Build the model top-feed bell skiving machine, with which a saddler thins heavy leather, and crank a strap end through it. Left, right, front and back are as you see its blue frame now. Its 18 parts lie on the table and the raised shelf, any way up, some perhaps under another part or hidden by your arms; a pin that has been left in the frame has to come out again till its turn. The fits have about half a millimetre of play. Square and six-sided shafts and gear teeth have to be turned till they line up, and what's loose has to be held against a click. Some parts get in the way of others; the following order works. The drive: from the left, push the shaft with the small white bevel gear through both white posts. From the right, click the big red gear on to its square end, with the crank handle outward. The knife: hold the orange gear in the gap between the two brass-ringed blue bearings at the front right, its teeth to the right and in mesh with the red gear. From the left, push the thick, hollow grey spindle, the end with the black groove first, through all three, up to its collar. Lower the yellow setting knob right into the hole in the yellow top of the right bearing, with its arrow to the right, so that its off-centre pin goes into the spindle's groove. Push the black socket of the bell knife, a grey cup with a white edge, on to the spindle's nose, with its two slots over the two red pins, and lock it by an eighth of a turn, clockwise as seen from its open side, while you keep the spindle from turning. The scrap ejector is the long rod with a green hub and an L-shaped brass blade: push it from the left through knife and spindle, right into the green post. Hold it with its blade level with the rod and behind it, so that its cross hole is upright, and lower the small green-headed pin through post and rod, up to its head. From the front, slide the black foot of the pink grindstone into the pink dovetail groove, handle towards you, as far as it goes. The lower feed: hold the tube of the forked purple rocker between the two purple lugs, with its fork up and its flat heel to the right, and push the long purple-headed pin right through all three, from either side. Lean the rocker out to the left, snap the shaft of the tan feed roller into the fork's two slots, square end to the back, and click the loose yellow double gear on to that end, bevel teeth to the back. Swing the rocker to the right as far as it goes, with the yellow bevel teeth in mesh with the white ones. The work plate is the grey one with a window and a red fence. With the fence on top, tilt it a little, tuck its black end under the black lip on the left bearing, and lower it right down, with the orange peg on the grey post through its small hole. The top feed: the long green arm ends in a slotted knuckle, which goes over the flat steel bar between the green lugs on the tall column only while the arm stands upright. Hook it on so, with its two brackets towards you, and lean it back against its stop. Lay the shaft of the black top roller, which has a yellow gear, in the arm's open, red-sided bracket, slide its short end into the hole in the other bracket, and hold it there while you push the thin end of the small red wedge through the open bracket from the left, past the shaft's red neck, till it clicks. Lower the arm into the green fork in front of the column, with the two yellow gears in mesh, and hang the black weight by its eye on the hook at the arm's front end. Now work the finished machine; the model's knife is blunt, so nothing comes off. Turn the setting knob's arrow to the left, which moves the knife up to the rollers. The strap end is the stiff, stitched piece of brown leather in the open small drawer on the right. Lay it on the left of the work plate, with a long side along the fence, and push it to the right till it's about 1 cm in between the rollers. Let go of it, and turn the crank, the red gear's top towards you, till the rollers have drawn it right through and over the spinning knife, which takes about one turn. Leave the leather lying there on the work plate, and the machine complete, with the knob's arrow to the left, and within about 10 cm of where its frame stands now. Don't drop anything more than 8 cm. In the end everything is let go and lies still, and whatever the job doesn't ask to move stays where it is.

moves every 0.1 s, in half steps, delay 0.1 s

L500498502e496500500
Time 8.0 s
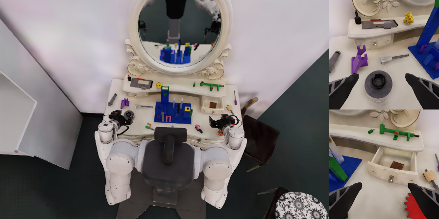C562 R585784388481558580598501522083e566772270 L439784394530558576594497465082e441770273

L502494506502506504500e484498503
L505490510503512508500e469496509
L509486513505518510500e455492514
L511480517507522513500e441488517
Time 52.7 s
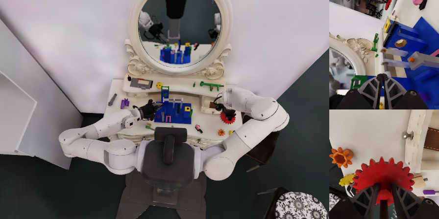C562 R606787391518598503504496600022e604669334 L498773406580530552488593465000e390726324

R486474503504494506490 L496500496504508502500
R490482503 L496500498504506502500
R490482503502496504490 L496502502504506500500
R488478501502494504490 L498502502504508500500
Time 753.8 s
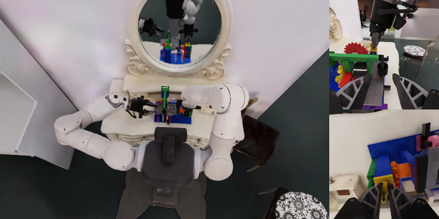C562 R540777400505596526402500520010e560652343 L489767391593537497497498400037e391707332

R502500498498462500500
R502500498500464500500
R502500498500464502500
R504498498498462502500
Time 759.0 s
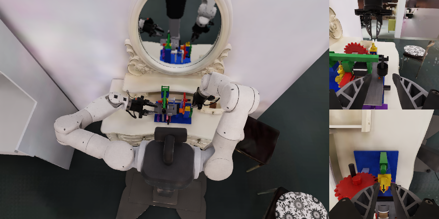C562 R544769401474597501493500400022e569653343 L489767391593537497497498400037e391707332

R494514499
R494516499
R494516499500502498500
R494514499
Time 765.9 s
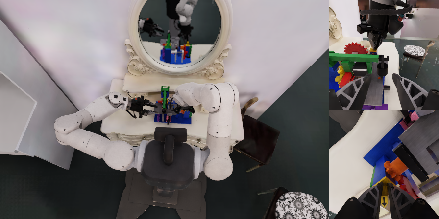C562 R539778399519597517437499578010e552654346 L489767391593537497497498400037e391707332

R506504496498540496500
R506504496498538498500
R506504496498538498500
R506504496498538496500
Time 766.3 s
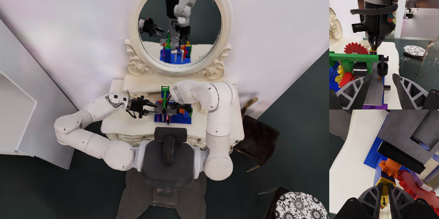C562 R539778400522597511462498593010e551657349 L489767391593537497497498400037e391707332

R506504496498538496500
R506504496498540498500
R506504496498540498500
R506506496498534498500
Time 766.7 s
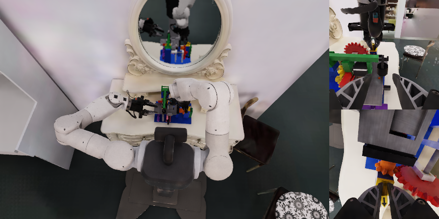C562 R538778400525597504490498599010e550659351 L489767391593537497497498400037e391707332

R506506496496530498500
R506508496496518498500
R505510494498506498500
R507508493
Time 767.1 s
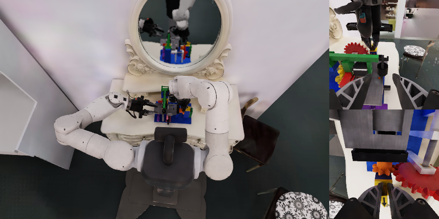C562 R538778400525597500503499600010e550661353 L489767391593537497497498400037e391707332

R505508494
R505508494
R505508494
R505508494
R505508494
R505508494
R505508494
R510506495
R512506497
R512506497
R514506497498486498500
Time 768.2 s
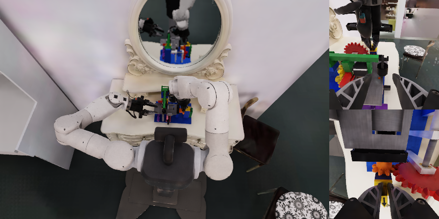C562 R538778400525597500503499600010e550661352 L489767391593537497497498400037e391707332

R514506499498472498500
R514506497500464496500
R514506497500462496500
R514506499500460496500
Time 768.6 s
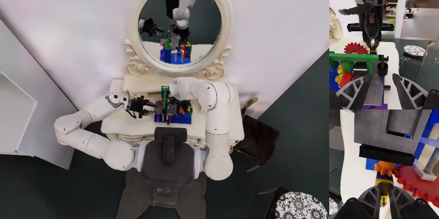C562 R539779400524597505479500598010e551659351 L489767391593537497497498400037e391707332

R514506499500462498500
R514506499500462498500
R514506501500462498500
R514504501500462498500
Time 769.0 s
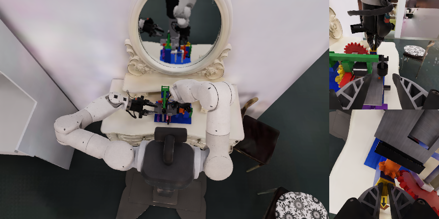C562 R539779400522597511452501588010e551657349 L489767391593537497497498400037e391707332

R512504501502462498500
R512504503502462498500
R512504503500462498500
R512506503500462498500
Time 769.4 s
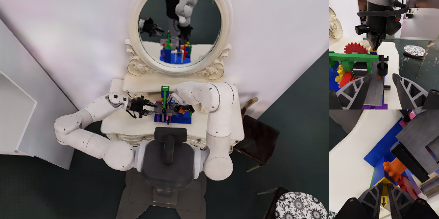C562 R539779399518597516429501571010e552655347 L489767391593537497497498400037e391707332

R512506505502462500500
R500500500500500500500
R500500500500500500500
R500500500500490498500
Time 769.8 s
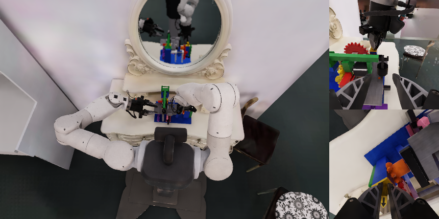C562 R539779399516597518422501562010e553654345 L489767391593537497497498400037e391707332

R500498498500494500500
hold
hold
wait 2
R500500500500500500514
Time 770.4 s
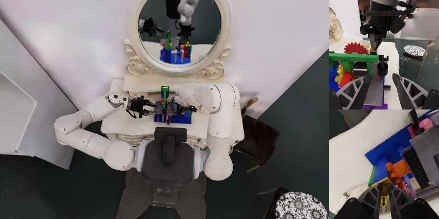C562 R539778399515597519420501560010e553653345 L489767391593537497497498400037e391707332

R500500500500500500506
hold
hold
hold
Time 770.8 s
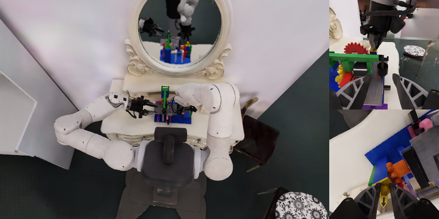C562 R539778399515597519420501560016e553653345 L489767391593537497497498400037e391707332

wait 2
R502498502
R504494504502504500500
R504492506502506500500
R504492506502506500500
R505492508502506502500
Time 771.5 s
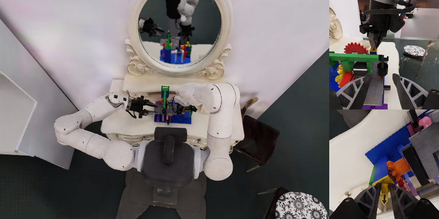C562 R540777400516597519422501562016e553653345 L489767391593537497497498400037e391707332

R505492508502506502500
R504494506
R502498504
R502498502502500500495
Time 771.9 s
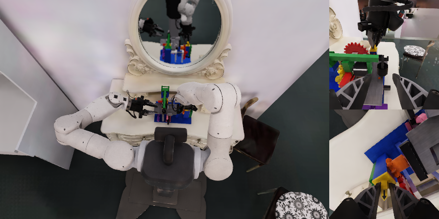C562 R540776400516597519423500564016e554653344 L489767391593537497497498400037e391707332

R502498502502500500495
R502500502500500500494
R502500502500500500495
R502500502500500500495
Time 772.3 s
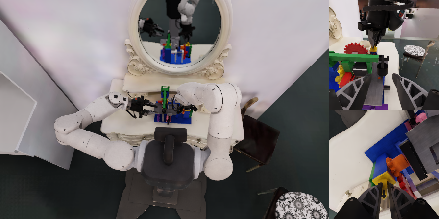C562 R540776400515597519423499564010e554653344 L489767391593537497497498400037e391707332

R502500502500502500495
R502500502500502498495
R502500502502500498506
hold
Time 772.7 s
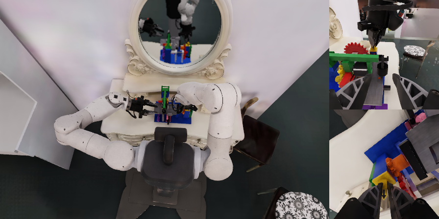C562 R540776400516597519423500564009e554653344 L489767391593537497497498400037e391707332

hold
hold
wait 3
R502500502500488500500
R502500502500476500500
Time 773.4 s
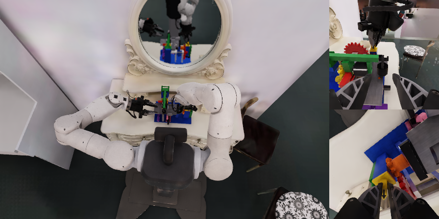C562 R540776400516597520421500561010e554652344 L489767391593537497497498400037e391707332

R502500502500472502500
R502500502500472502500
R502500502500472500500
R502500502500470500500
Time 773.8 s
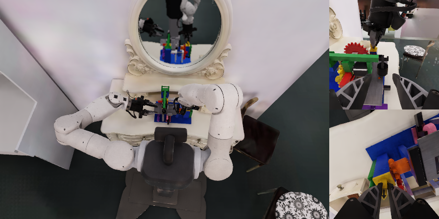C562 R540776400511597523411500545010e555651343 L489767391593537497497498400037e391707332

R502500502500470502500
R502500502500472502500
R500500502500472500500
R500500502500472500500
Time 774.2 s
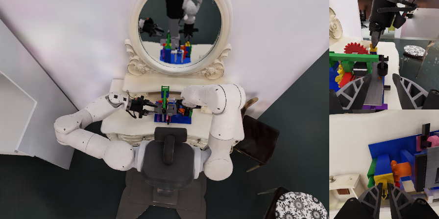C562 R540776401506597525402500521010e557651342 L489767391593537497497498400037e391707332

R500500502500472502500
R500500502500472502500
R500500502500472502500
R500500502500472502500
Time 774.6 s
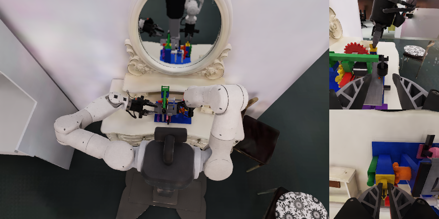C562 R540776401500597525400500499010e559650341 L489767391593537497497498400037e391707332

R500500502500472502500
R500500502500472502500
R500500504500472502500
R500500504500472502500
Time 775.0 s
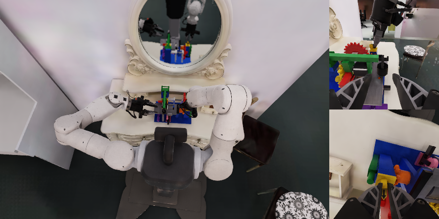C562 R540776401494597525403500477010e562650341 L489767391593537497497498400037e391707332

R500500504500472500500
R500500504500472500500
R500500504500484502500
hold
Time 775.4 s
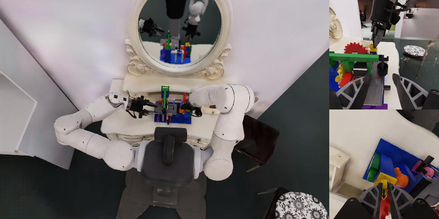C562 R540776401489597523409499459010e564651341 L489767391593537497497498400037e391707332

hold
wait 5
R500500504500490500500
R500500502502478500500
R500500502502474500500
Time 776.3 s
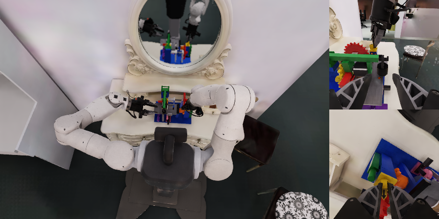C562 R540776401488597522411500454010e565651341 L489767391593537497497498400037e391707332

R500500504500474500500
R500500504500474500500
R500500504500474500500
R500500504500474502500
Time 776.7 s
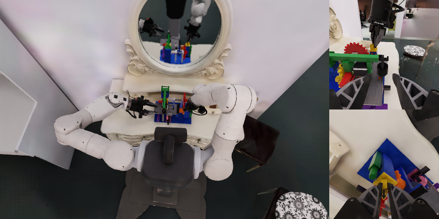C562 R540776401484597519424500435010e567652342 L489767391593537497497498400037e391707332

R500502504500474502500
R498502504500474500500
R498502504500474500500
R498502504500474502500
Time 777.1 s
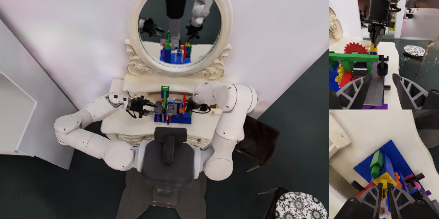C562 R540776401480597515439500421010e567653343 L489767391593537497497498400037e391707332

R498502504500474502500
R498502504500474500500
R498502504500474500500
R498502504500474500500
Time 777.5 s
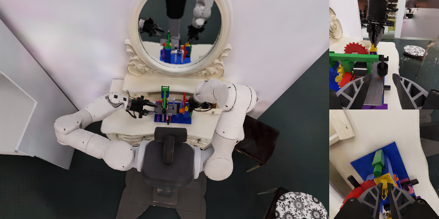C562 R540776401477597511456499410010e567654344 L489767391593537497497498400037e391707332

R498502504500474502500
R498502504502472502500
R498502504502474500500
R496502504500474500500
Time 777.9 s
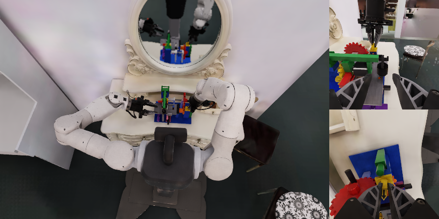C562 R540776401475597506475500403010e567655346 L489767391593537497497498400037e391707332

R496502504500474500500
R496502504500474500500
R496502504500472500500
R496502504500484502500
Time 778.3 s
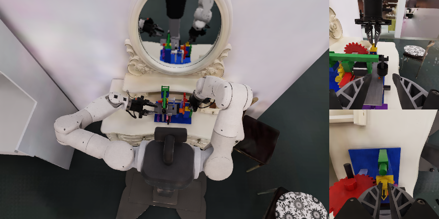C562 R540776401475597500496499400010e566656347 L489767391593537497497498400037e391707332

R496502504
R496502504
R496502504
R496502502
R496502502
R496502504
R496502504
R496502504502502500514
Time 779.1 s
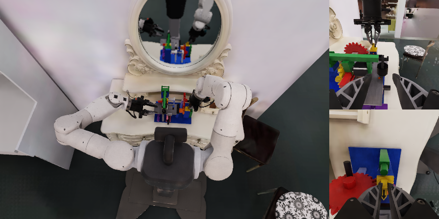C562 R540776401475597500497499400010e566657348 L489767391593537497497498400037e391707332

R496502504502502500513
R498502500500500500509
hold
hold
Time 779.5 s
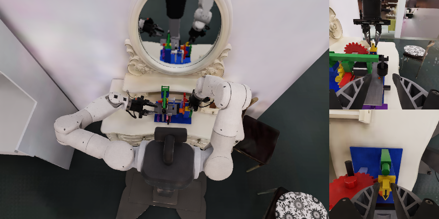C562 R540777401474597501497500400022e565656347 L489767391593537497497498400037e391707332

hold
R504484500
R508466499
R514440503
R518426503
R512450505
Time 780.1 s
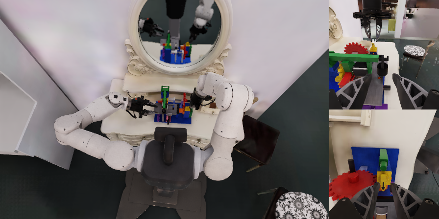C562 R542769401475597499498499400022e566654345 L489767391593537497497498400037e391707332

R504482506
hold
hold
R500460500500502502533
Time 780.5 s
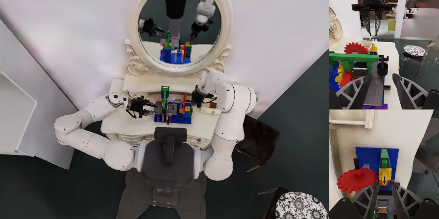C562 R543765401475597500498500400022e566651341 L489767391593537497497498400037e391707332

R502420500500502502533
R502438506502502500520
R503478508
hold
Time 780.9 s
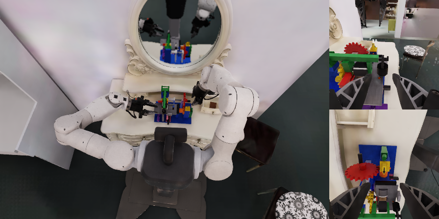C562 R543755401474597500497500400054e566648337 L489767391593537497497498400037e391707332

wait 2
R499500506502504502500e502500500
R492502523506512505500e508504503
R486504547511524513500e517510511
R484504570514536519500e525516516
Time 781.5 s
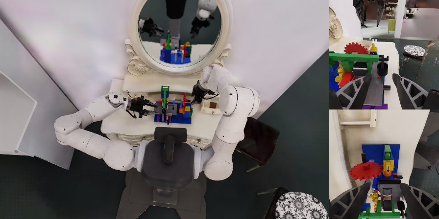C562 R541755406470595507487504401054e568649338 L489767391593537497497498400037e391707332

R493506587516550521500e534522519
R508508596516560523500e540526521
R530514598512568521500e544532522
R556522592507574517500e548536522
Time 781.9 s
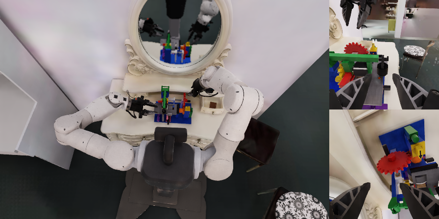C562 R543756426465588532446509416054e575654342 L489767391593537497497498400037e391707332

R581534576501578516500e550540522
R599550554495580512500e550542520
R613564527487578507500e549546516
R612572497478574506500e547546514
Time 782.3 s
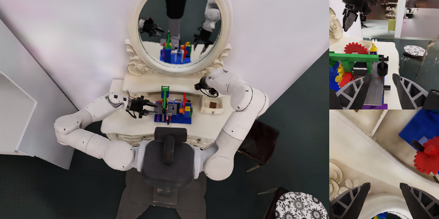C562 R564766438482587546408502460054e584662345 L489767391593537497497498400037e391707332

R608576471474568504500e545544510
R594578452470560502500e541542507
R579572439468552503500e537540505
R561562437470542502500e532536501
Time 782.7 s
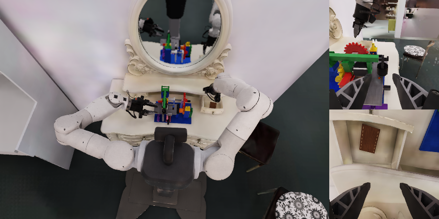C562 R584781429498595531400497505054e592670347 L489767391593537497497498400037e391707332

R545550442474532502500e526530500
R528536456480522504500e520522498
R516520473488512503500e512512499
R507506489e506504498
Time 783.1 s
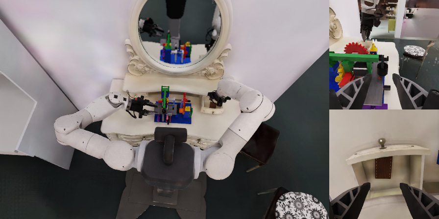C562 R591789419501599517403497522054e596675347 L489767391593537497497498400037e391707332

hold
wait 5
R498504502
R498508502
R498510502
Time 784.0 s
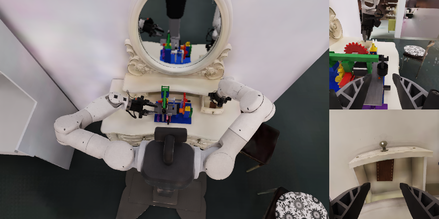C562 R591789419501599516403497523054e597675347 L489767391593537497497498400037e391707332

R498510502
R498510504
R498510504
R498506502
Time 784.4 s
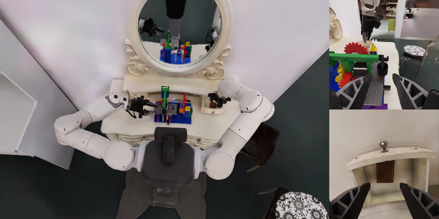C562 R591791420501599516403497523054e597677348 L489767391593537497497498400037e391707332

R498506502
R498508502
R498510504
R496510504
